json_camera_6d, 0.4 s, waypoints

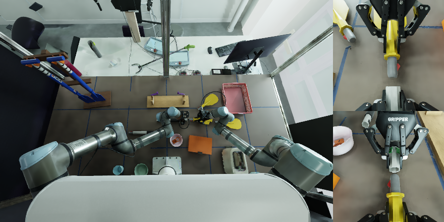R 294 83 1280, -55 27 79, -1 -95 32, 26. L 184 88 1284, 45 28 85, 3 95 -32, 29. Camera 1276, -1 -32 -95
{"right": {"position": [0.294, 0.083, 1.280], "rotation": [-0.836, -0.162, -0.524, -0.014, -0.949, 0.316], "gripper": 0.026}, "left": {"position": [0.184, 0.088, 1.284], "rotation": [0.892, -0.169, -0.420, 0.027, 0.946, -0.323], "gripper": 0.029}}

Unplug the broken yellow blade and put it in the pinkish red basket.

{"right": {"position": [0.302, 0.078, 1.270], "rotation": [-0.836, -0.160, -0.524, -0.016, -0.949, 0.316], "gripper": 0.000}, "left": {"position": [0.184, 0.088, 1.284], "rotation": [0.892, -0.169, -0.420, 0.027, 0.946, -0.322], "gripper": 0.058}}
